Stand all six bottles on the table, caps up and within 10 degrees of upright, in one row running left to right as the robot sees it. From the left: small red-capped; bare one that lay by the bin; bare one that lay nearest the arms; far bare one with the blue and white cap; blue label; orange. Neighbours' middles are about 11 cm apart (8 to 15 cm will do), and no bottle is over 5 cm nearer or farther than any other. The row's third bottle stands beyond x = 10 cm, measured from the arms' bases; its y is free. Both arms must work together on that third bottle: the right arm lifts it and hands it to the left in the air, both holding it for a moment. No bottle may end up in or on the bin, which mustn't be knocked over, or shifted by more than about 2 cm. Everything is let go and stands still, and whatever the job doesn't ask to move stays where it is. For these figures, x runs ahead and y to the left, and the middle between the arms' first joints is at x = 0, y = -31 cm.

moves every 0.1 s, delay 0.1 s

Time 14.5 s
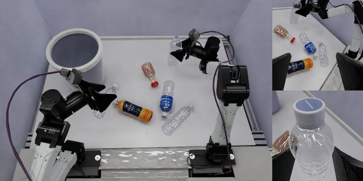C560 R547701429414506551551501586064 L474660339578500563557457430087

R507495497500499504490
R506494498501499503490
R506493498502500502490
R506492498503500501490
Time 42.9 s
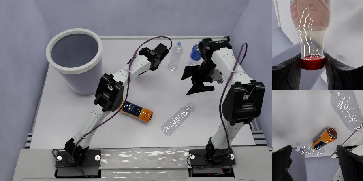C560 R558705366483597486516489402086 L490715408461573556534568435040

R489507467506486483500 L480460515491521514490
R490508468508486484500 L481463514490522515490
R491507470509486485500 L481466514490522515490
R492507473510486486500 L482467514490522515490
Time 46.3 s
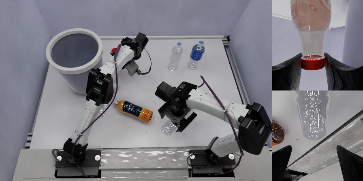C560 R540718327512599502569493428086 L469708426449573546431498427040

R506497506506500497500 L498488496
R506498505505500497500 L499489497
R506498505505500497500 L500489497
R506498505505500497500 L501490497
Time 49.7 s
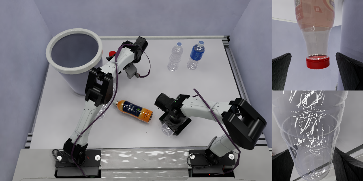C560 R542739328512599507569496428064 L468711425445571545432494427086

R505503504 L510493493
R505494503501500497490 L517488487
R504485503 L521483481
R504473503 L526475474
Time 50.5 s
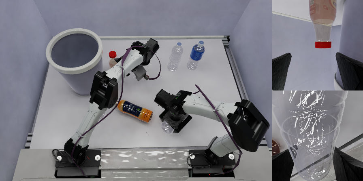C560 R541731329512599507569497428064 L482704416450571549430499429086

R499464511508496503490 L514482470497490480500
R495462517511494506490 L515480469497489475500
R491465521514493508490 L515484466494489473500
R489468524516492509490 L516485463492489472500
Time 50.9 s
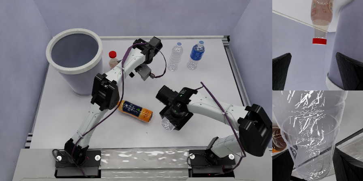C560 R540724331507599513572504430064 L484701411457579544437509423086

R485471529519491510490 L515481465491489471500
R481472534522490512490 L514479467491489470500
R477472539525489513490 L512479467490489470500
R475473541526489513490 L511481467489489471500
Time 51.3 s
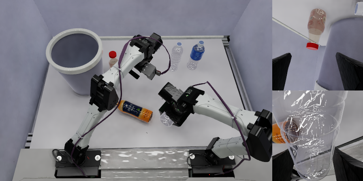C560 R536718336497597525576518438064 L488698403474590535447518417086

R475476540527489512490 L511481468488489471500
R476478540528489512490 L509483470487489471500
R475477541529489512490 L507484472486489471500
R474473542531489512490 L507483473486489471500
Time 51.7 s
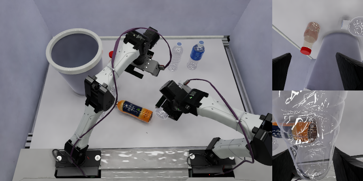C560 R530715344483589542579537452064 L492693396495596527460522411086

R473470543533489512490 L509480472486489471500
R473468543534489512490 L512480473485489471500
R473465541535490512490 L514479474485490470500
R473461540536490512490 L514479474484490470500
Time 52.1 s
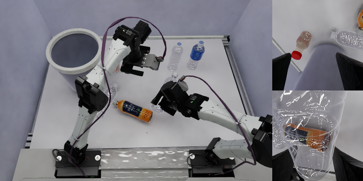C560 R523713353469575559580553474064 L493687389519597516476520405086

R475458538537491512490 L514476474484490470500
R476457535537492511490 L517472476485491469500
R478455532537493511490 L519470479485491469500
R479454529536494511490 L520470480485492469500
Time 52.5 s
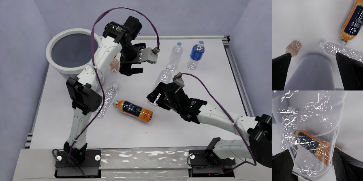C560 R518709360459556572578562496064 L494683382539592506489511401086

R481455525535494510490 L521469483484492469500
R483456521534495510490 L520468483483492469500
R485455517533496510490 L521465485483493468500
R486453513533496510490 L520464485483493468500
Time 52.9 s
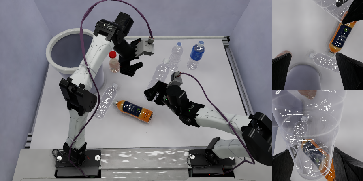C560 R515705365452536580575564516064 L496677379558581499500499400086

R487451509532496510490 L519463486482494469500
R488450505530496510490 L519463487481495469500
R489451502528496510490 L519464489480496470500
R490453499526497509490 L518467489478497471500
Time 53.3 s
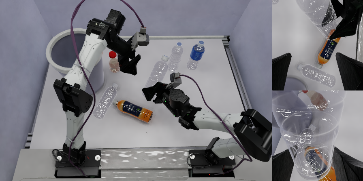C560 R512699367447517583572561533064 L499671376575565493507482402086

R491457497523497509490 L516470489478498474500
R492460496520497508490 L514472490479499477500
R494465497516498507490 L512476491484500481500
R495468498514498507490 L510480493487501484500
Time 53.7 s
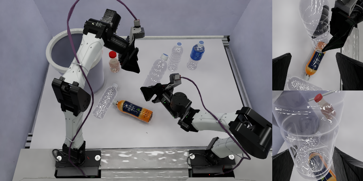C560 R510694366445504583569558543064 L502667374585550487507464407086

R496474497511498506490 L507485495491501488500
R497478498509498505490 L505486497494501490500
R497481497507498505490 L504487498496501491500
R497481497507498505490 L503489499497502492500
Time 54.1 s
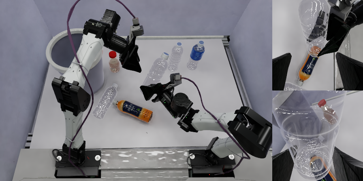C560 R510692366444501583569557545064 L503666373587546484506459409086

R497481497506498505490 L502489499498502492500
R497482497506498505490 L502489499498502492500
R497482497506498504490 L502489499498501493500
R497482497506498504490 L502489499498501493500
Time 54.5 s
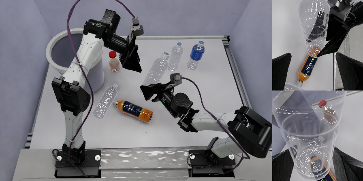C560 R510691366444500583568557545064 L504666373588545484505458410086

R497483497506498504490 L502489499498502493500
R497482497506498504490 L502490499498502493500
R497482497506498505490 L502490499498502493500
R497482497506498505490 L502489499498502493500
R497483497506498505490 L502490499498502493500
R497482497506498505490 L502489499498502493500
R497482497506498505490 L502490499498502493500
R497483497506498504490 L502490499498502493500
R497483497506498504490 L502490499498502493500
R497483497506498504490 L502490499498502493500
R497483497506498505490 L502489499498502493500
R497483497506498505490 L502490499499501494500
R497484497505498504490 L502493499499501495500
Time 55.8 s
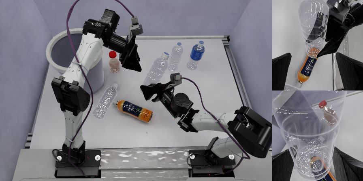C560 R510690366444499583568557546064 L503665373589543484504457410086

R497486497504499504490 L503496499499501496500
R497487497504499503490 L502496499499501496500
R497487498504499503490 L502496499499501497500
R497487498504498503490 L502496499499501497500
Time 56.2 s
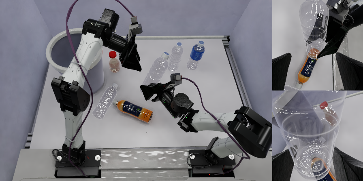C560 R510690366444498583568557547064 L504665373589542483503457410086

R498487498504499503490 L502496499499501497500
R498487498504499503490 L502496499499501497500
R498487499504499503490 L510500498499501497500
R498487498504499503490 L519504497499501497500
R498487498504499503490 L531510495
R498487498504499504490 L541511493
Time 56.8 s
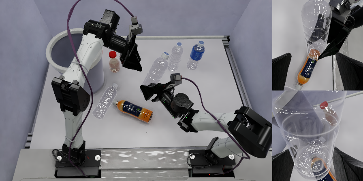C560 R510690366444498583568557547064 L506668374589541483504454411086

R498487498504499504490 L537503492503501497500
R498487498504499503490 L537500495505500497500
R498487498504499503490 L534501499506498498500
R498487498504499503490 L531503500505497499500
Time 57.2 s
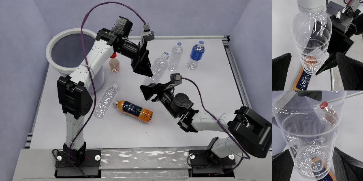C560 R510690366444498583568557547064 L516672370589539478500452412086

R498487498504499504490 L527503501505497500500
R498487498504499504490 L520499501505497500500
R498488498503499504490 L512497502505497499500
R498489498503499503490 L506498503504497500462
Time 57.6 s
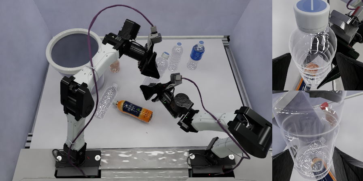C560 R509690366444497583567557547064 L523673370590539480500454411086

R498490498503499503490 L504498502503498500462
R498490498503499503490 L503495501504498500472
R497489498503498503490 L503496503505498500485
R497489498503498503490 L503496503505498500485
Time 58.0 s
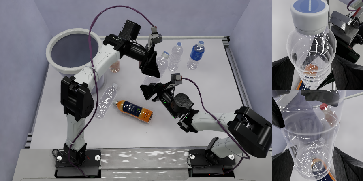C560 R510690366445498583568557547064 L524674370590539479500453412064

R497489498503498503490 L502496503505498501485
R497489498503498503490 L503496503505498501490
R497489498503498503490 L503496503505498500490
R497490498503498503490 L503496503505498500490
R497490498503498503490 L503496503505498500490
R498490498503498503490 L503496503505498500490
R498490498503498503490 L503496503505498500490
R498490498503498502490 L503497503504498500490
R498492498502499502490 L502498504504498500490
R498494498 L502500504503499500490
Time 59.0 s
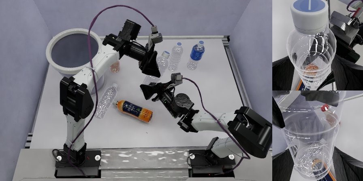C560 R510688366445496583567557547064 L524673369590539481501454411064

R498495498 L502501504
R498495498502499501523 L502501504
R498495498502499501523 L502501504
R498495498501499501520 L502501504
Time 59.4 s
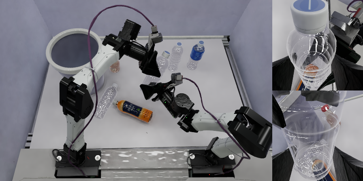C560 R509688366444495583566557548075 L524673370590539482502455411064

hold
L501501498
L501501498
L501501498
R504500495
R508500490
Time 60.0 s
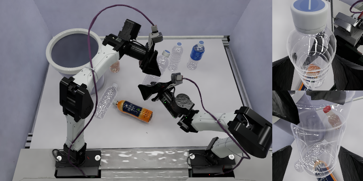C560 R509687366444494583566557549086 L524673371590540484503456410064

R516501480
R522502472
R525504468 L498501511504498499490
R526505468 L497501520507496499490
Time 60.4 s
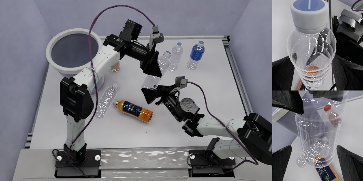C560 R515685358443492582564558551086 L525672370590539482502455411064

R521515477498501492500 L499502532511492498490
R518528487496502484500 L498504541512490497490
R514540500492503475500 L499508550514487496490
R511549505490503468500 L501510554514486496490
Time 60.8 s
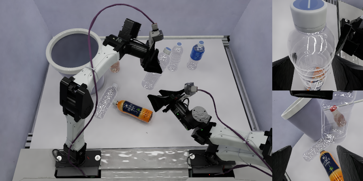C560 R519682351441489580563556554086 L526673377592539491506465406064

R508543506490503472500 L502509542510488497490
R507530510491502474500 L504510543510488497490
R507521514491501475500 L505516546510486496490
R507516513492501479500 L504519541507488497490
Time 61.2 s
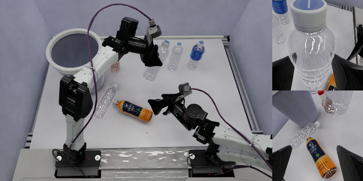C560 R521692352441511580576542550086 L527673389593535508515481403064

R508514513490500478500 L504523546507486496490
R510517513488499475500 L505523551508484495490
R510517512488500478500 L503520544507485496490
R513513513487499477500 L503522547508483495490
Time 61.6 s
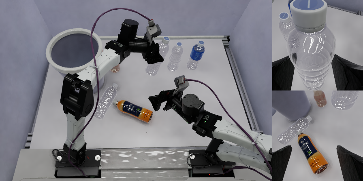C560 R521691355443524579581533548086 L528678398593531520524488404064

R516514512485498475500 L502522549510482493490
R514512510487499479500 L501518540508485494490
R517509510486498478500 L501521541508484493490
R521510507484497477500 L501520542509482491490
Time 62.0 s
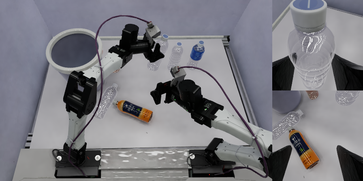C560 R524691360448542575585523547086 L529684409590524536538497407064

R527507510481497474500 L499522543510480490490
R531504510481497473500 L498526542509478489490
R533508502479495472500 L496526537508479489490
R535513497478494472500 L495522533507479489490
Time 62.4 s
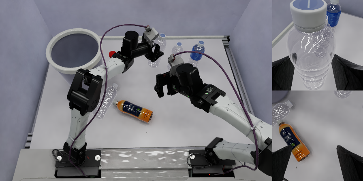C560 R529687366457560567588511547086 L528692419584515553553502415064

R529516493481495478500 L496512524506485490490
R529517490482495479500 L497510518504487491490
R528517488483495481500 L498510513503489492490
R526512490485496482500 L498514511501490494490
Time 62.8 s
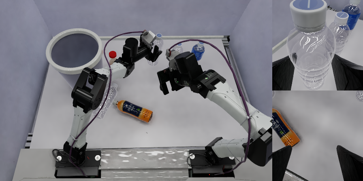C560 R535689365465575556587502550086 L527695424577507563563504422064

R521510493489497486500 L499517509500492495490
R519510492490498488500 L499519507498494496490
R518509493490498489500 L498519506498495497490
R518508495491498489500 L498519505497495497490
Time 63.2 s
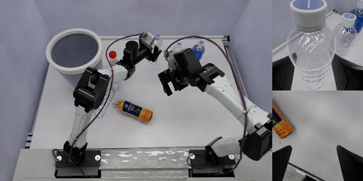C560 R539691364472583548584497554086 L526696426573503568568504427064

R517507496491498490500 L499520504497495498490
R516508495491498490500 L499521504497495498490
R515507495492499491500 L500521503497496498490
R513506496493500493500 L500519502497497498490
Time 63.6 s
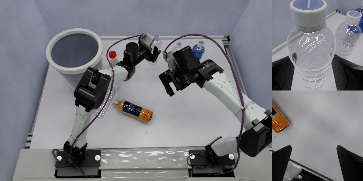C560 R541692363476587543582494557086 L525698427571503570570503429064

R512505496494501495500 L501517501497498498490
R510503498496501496500 L501514501497498498490
R509502499496502497500 L501513501497498498490
R508502499497502497500 L501513501497499498490
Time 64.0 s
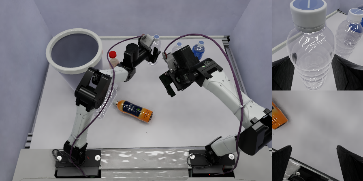C560 R542692362478589541581493558086 L525699427570503571571503430064

R507502499497502497500 L501513501497499498490
R507502500497502497500 L502513501497499498490
R507502500497502497500 L502514500497499498490
R507502500497502497500 L502514500497499499490
R507502500497502497500 L502514501497499499490
R507502500497502497500 L502514501497499499490
R507503500497502497500 L502514501497499499490
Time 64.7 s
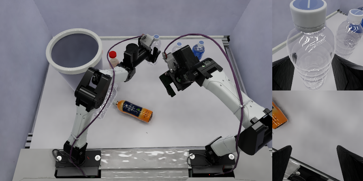C560 R542692362478589540581493558086 L525699427570502571571503430064

R506503499498501498500 L501514501497499499490
R504502498 L501514501497499499490
R502501499 L502514500497499499490
R502501499 L502514500497499499490
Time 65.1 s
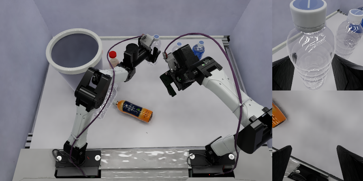C560 R544693362480590539581493558086 L525699427570502571571503430064

L502514501497499499490
L501514501497499499490
L501514501497499499490
L502514501497499499490
L502514501497499499490
L502514501497499499490
L501514501497499499490
L502514501497499499490
L501513500497499499490
L501509500
L501507500
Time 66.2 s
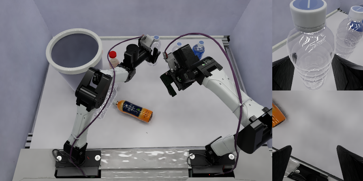C560 R544693362480590539581493558086 L525701427570503571571502430064

L501507500
R501501498498501499500 L501515500
R502502497497501499500 L501523500
R503504496496502498500 L501531500
R504505496495503498500 L501537500
R504507495493504497500 L501532500
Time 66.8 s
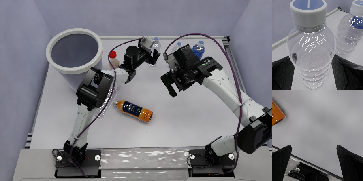C560 R545693361481591537581493558086 L525705427570504571571502430064

R505509495491505497500 L501524500
R505510494490506496500 L501514500
R505508494490507496500 L501508500
R504506493490508496500 L501508500500499498524
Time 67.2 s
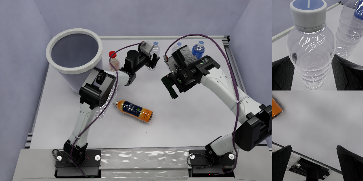C560 R547697358487595529583495556086 L525712427570504571571502430064

R505506492489508496500 L501509500499499498524
R505507491488508495500 L501509500498499498520
R506508490487508494500 L501510499
R506508489487508494500 L500510499
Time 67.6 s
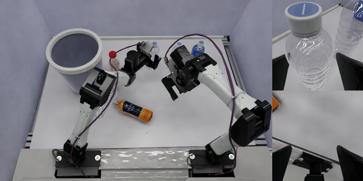C560 R549699356492598521585496552086 L525711427570502572572502430086

R506508488486508493500 L500511499
R506507488486508493500 L497510496
R505507488486508492500 L494509492
R504507487486507492500 L486506485
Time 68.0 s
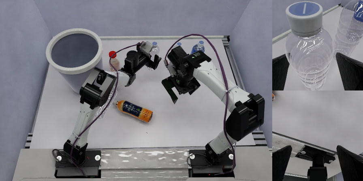C560 R551702353499600509587496548086 L525712427570503572572502430086

R504507487486507492500 L480496479
R502506487486506492500 L473481474
R501505487486505492500 L471462473505500496500
R500503489489504494500 L478454482507500494500
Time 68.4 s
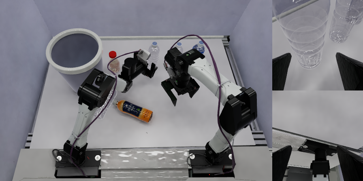C560 R552704351506600497589496545086 L520721418569512571572499430086

R498502489490503494500 L475456482505499496500
R497501489490502494500 L472466479501499498500
R496501491491502494500 L472477476498499501500
R494503490491501494500 L470478474495499502500
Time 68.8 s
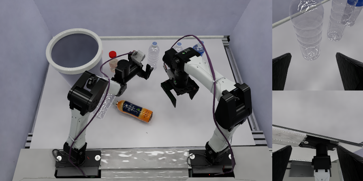C560 R552706349511599488590495543086 L511711409569509572572500431086

R492503489491500495500 L470481473493499504500
R491502490491499495500 L468489469490499506500
R490502491491498495500 L466492467489499507500
R489503491492498496500 L466496466488498508500
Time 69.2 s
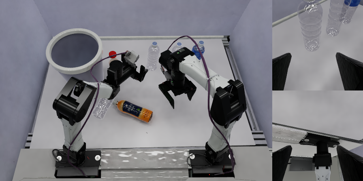C560 R550707348514598484589494545086 L505704402567513573574499432086

R488503490492497496500 L464501464487498509500
R491501491493498497500 L473505472489498508500
R488501492494497497500 L472507472489498508500
R487502493494496498500 L470509470488497508500
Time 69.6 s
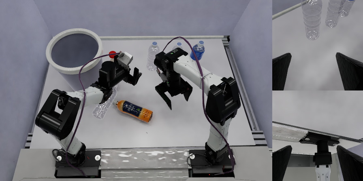C560 R548709348517597480588494548086 L497700392565521573575497434086

R484503493494495498500 L463510464486496509500
R486502492494496498500 L469506472489497508500
R485502493495494498500 L469505472490496508500
R482502494496492499500 L468511470489495508500
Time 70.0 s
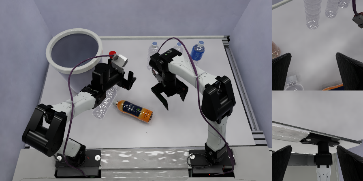C560 R544710348518596479586495551086 L489697383563529572576496435086

R478503495496490500500 L463514463487494509500
R482503494496492500500 L468511471489495508500
R481504494497491500500 L466510473490493507500
R479504495498490501500 L463515472488492508500
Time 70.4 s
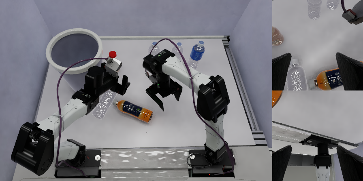C560 R538712348518596480581497558086 L481695374559535573579495439086

R474505498499488502500 L457517467487490509500
R478505497499490502500 L465514473489492507500
R477507498499489502500 L463514474489490507500
R474507499500489503500 L460519475487488508500
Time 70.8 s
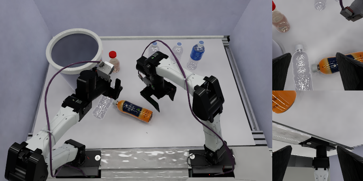C560 R532713348518597483576498565086 L473693367553540575583495444086

R468507501502487504500 L453521472485485508500
R474507500501489503500 L462517477488488506500
R474507499502489503500 L461517478488486506500
R473507500502488504500 L459518478487485506500
